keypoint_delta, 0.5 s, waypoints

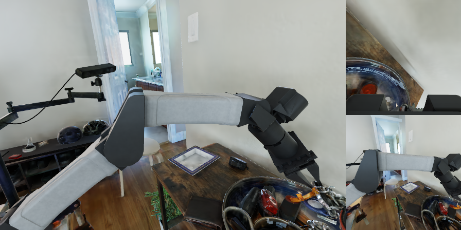R 304 298 320, 68 73 8, 72 -64 -27, 14. Camera 410, -2 31 95, 100 8 0

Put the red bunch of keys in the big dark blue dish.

R504523493516485492494503500
